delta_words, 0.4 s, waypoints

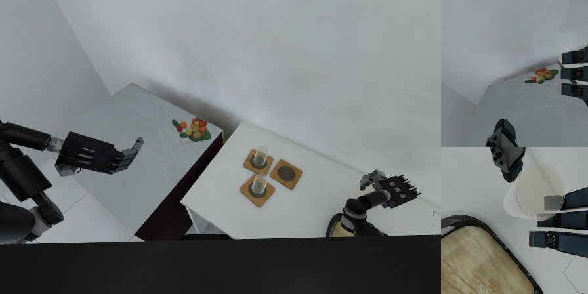R 694 840 358, -20 98 8, -92 -22 32, 35, tips -110 -56 137, -120 -123 123, -89 -136 129, -52 -136 120. L -438 574 424, -32 31 89, 95 9 31, 114, tips -112 41 144, -161 174 130, -136 197 129, -110 216 121. Base. Camera 1006, 0 81 59, 100 0 0

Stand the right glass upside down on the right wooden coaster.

R left 130 down 13 away 115 ccw 27 tipright 2 close 2t500500500i500500500m500500500r500500500 L left 2 down 1 near 1 tipaway 0t500500500i500500500r500500500 B500500501
